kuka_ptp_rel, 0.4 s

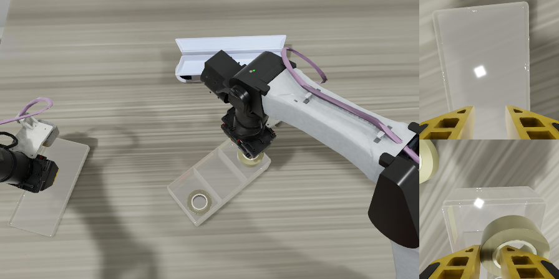R joints 41 125 106 -72 0 94, 313 -33 86, -1 -1 -100, -80 -60 1, 16. L joints 20 88 52 -44 9 40, 278 386 66, 23 -8 -97, -34 -94 0, 25. Camera 39 51 766, 39 -2 -92, -4 -100 0

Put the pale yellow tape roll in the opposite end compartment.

R: PTP_REL {A1 -0.09, A2 -0.01, A3 0.00, A4 -0.08, A5 -0.01, A6 0.06}
R: GRIP(0.0)
L: PTP_REL {A1 3.38, A2 1.77, A3 0.95, A4 1.21, A5 1.16, A6 1.53}
L: GRIP(24.3)
